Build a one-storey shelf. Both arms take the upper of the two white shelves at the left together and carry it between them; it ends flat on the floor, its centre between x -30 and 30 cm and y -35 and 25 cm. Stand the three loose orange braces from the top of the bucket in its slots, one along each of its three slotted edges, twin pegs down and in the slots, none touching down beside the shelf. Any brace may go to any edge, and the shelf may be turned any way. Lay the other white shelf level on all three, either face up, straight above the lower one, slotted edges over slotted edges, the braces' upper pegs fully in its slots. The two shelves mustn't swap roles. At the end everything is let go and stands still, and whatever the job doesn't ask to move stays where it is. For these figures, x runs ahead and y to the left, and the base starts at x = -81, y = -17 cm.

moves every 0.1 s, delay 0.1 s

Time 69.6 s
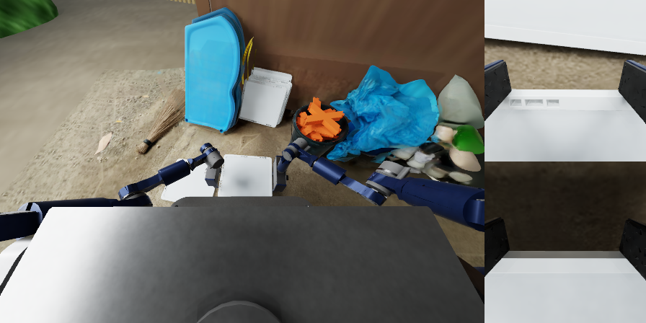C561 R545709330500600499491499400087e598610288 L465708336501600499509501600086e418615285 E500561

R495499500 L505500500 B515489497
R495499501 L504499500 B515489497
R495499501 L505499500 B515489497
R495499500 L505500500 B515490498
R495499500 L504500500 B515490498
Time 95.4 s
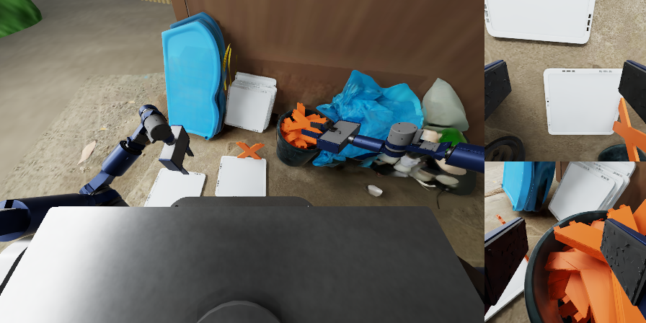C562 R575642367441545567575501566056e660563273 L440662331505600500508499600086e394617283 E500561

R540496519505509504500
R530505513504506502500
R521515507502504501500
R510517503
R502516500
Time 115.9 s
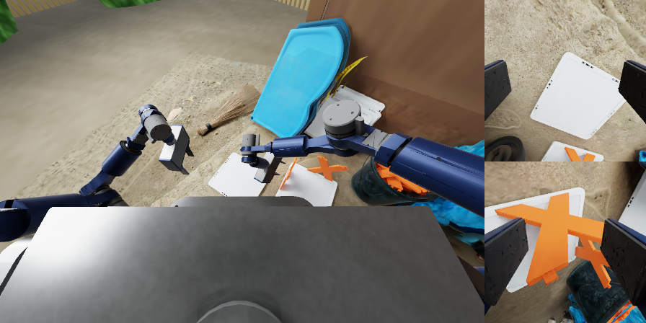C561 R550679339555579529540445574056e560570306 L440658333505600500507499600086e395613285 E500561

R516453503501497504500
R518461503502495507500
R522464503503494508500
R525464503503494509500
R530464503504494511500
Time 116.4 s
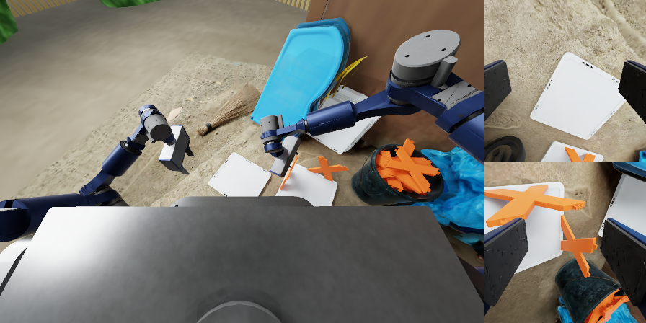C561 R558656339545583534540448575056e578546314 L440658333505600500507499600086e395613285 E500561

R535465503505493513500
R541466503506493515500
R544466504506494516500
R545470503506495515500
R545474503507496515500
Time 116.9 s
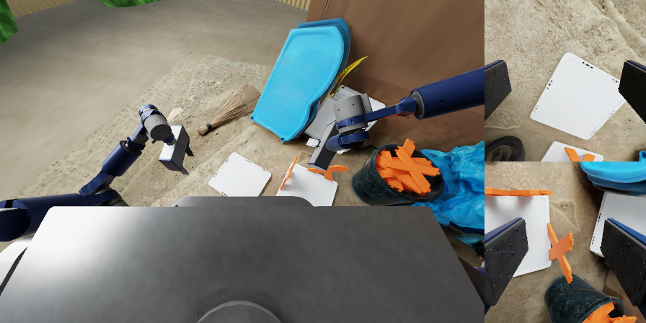C561 R577637340517588545543452576056e617521307 L440658333505600500507499600086e395613285 E500561

R545477503507497515500
R545480503507499516500
R545483503507501516500
R545484503507501515500
R540487503506502514500
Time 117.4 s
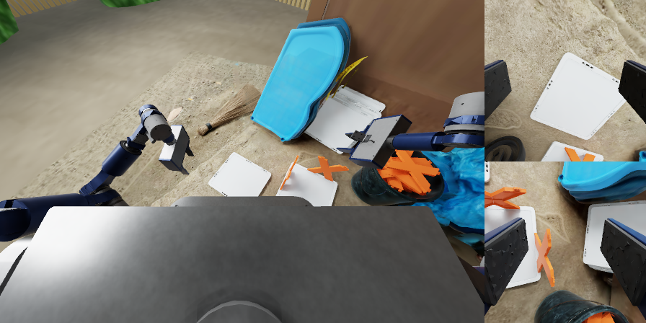C561 R603625341487581557552456573056e659517267 L440658333505600500507499600086e395613285 E500561

R535489503506503513500
R527492502504503510500
R521494503503504508500
R522496502503503508500
R525496502504503509500
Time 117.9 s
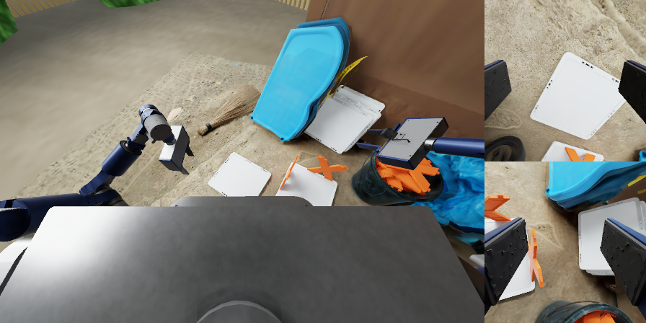C561 R619620343474572565562461568056e667521243 L440658333505600500507499600086e395613285 E500561

R535495502505507515500e513569441
R545495503506509518500
R554498503507511520500
R559499502507514521500
R544501504505510515500
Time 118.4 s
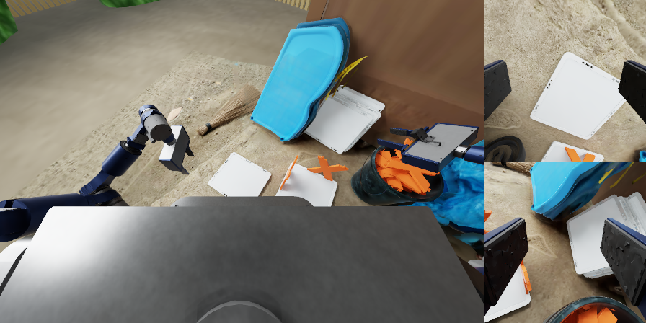C561 R640619344466557575578473556056e671545222 L440658333505600500507499600086e395613285 E500561

R535503509506510515500
R546508510508512519500e486586481
R544512512507514518500e481582489
R534518507505513515500
R521520506503507509500
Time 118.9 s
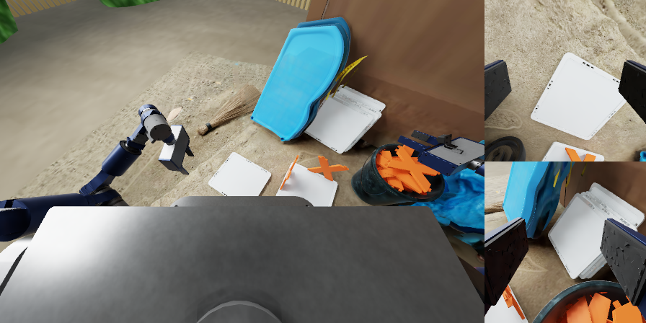C561 R657628348470539587594495534056e661579214 L434663332505600500507499600086e389618284 E500561

R514521507501503504500
R506517505e489528508
R501511503e489523505
R500506502
R500502501
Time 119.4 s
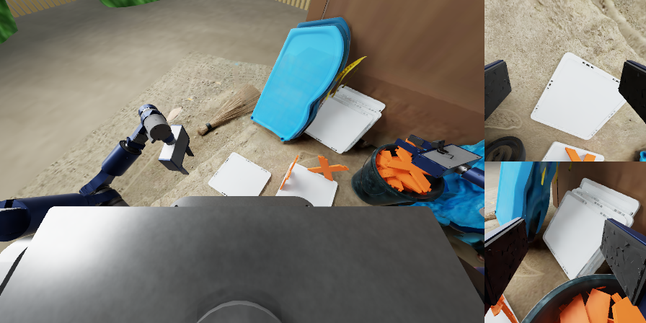C561 R662636350472535589595500530056e656594217 L434663332505600500507499600086e390618284 E500561

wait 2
B497497495
B494494490
B491490485
B489488483
B488487481
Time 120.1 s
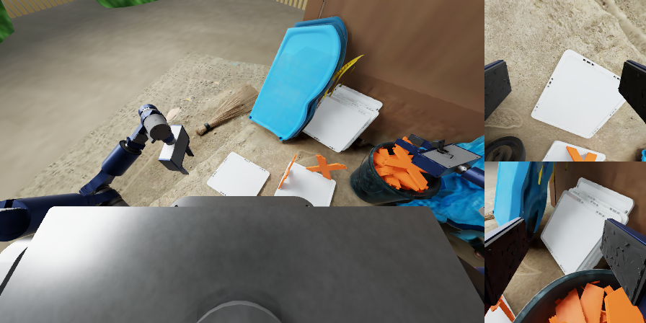C562 R668628344474535590596500527056e658586212 L439655332505600500510499600086e393610285 E500561

B487486481
B487486481
B488486481
B488486481
B488487481
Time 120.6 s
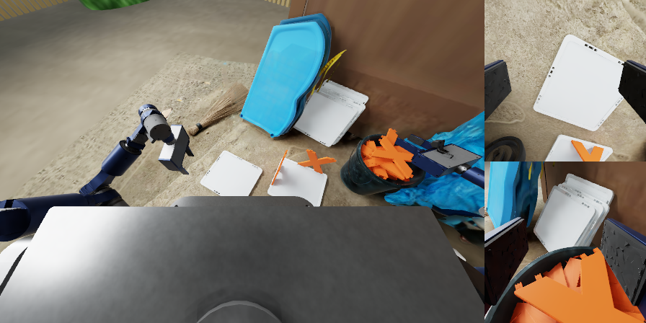C561 R665634350473535590596500529056e656592217 L436661334505600500508499600086e391616286 E500561

B488487481
B488487481
B488486481
B491490486
B494494491
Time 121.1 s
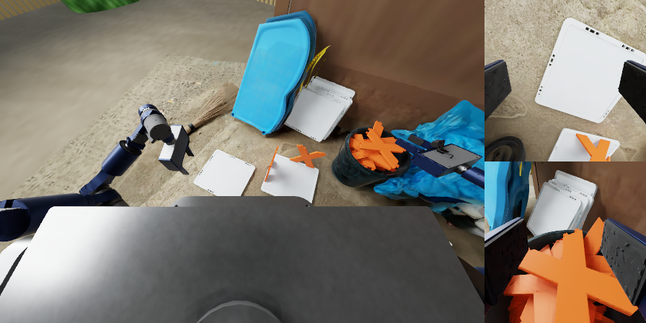C561 R669632351472535590595500530056e662591219 L441659332505600500507499600086e396614284 E500561

hold
hold
hold
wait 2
R500505500
R500510500
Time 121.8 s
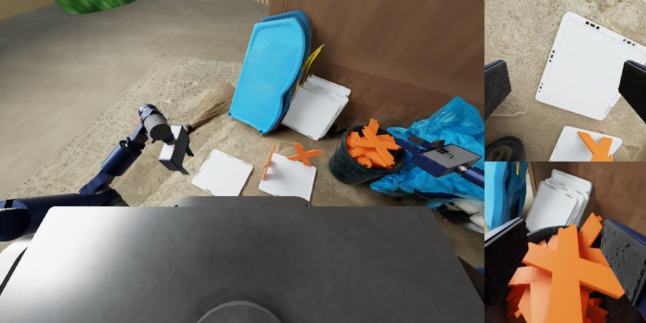C561 R668633352472535589595500530056e662591219 L440659332505600500506499600086e396614284 E500561

R500517501
R500523501500501500500
R500525501
R500525500
R500525500500501501500
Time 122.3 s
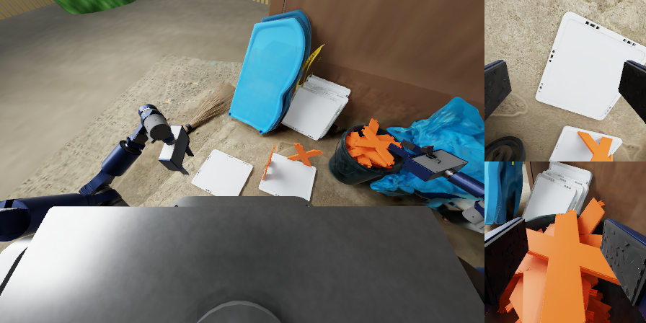C561 R669643352473535590596500529056e658598222 L440659332505600500506499600086e396614284 E500561

R500525501e486520509
R499522501e487518509
R499519501
R500513500
R500508500
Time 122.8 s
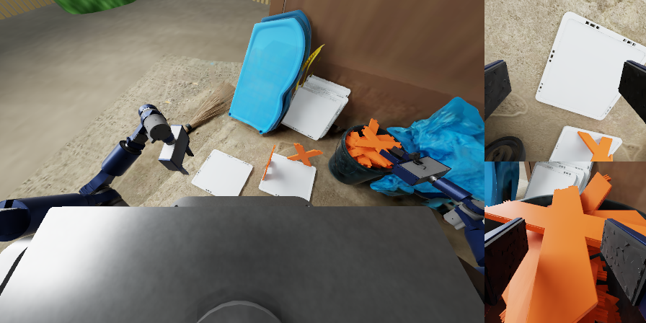C561 R669654352473534590596500529056e653605226 L440659332505600500506499600086e396614284 E500561

R500504500
hold
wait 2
R500502501
R500503501
R500502500
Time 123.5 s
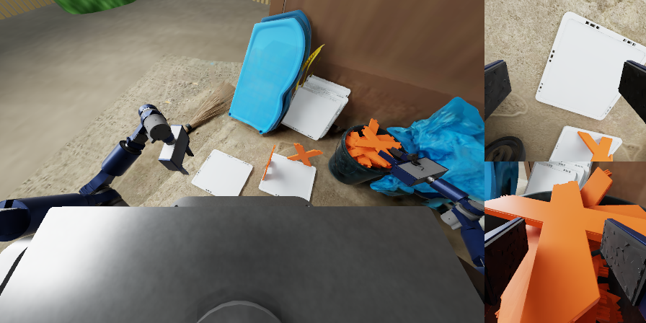C561 R669656353473534590596501529056e652606227 L440659332505600500506499600086e396614284 E500561

hold
hold
hold
R500501500500500500460
R500501500500500500460
R500501500500500500460
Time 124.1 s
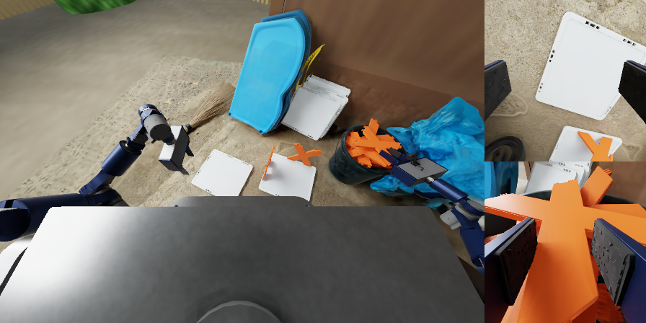C561 R669656353473534590596501529041e652607227 L440659332505600500506499600086e396614284 E500561

R500501500500500500460
R500501500500500500460
R500498500
R500494500
R500487500
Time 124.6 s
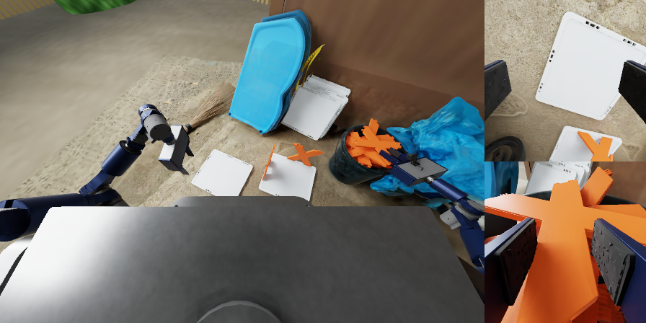C561 R668656353473534590596501529041e652606227 L440659332505600500506499600086e396614284 E500561

R500482500
R501478500
R501476500
R500482500
R500489499
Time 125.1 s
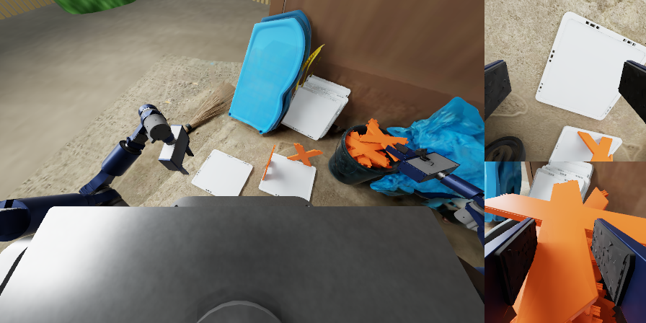C561 R668646353473535590596501529041e656601223 L440659332505600500506499600086e396614284 E500561

R501495499
hold
hold
hold
R500493501
R500486500
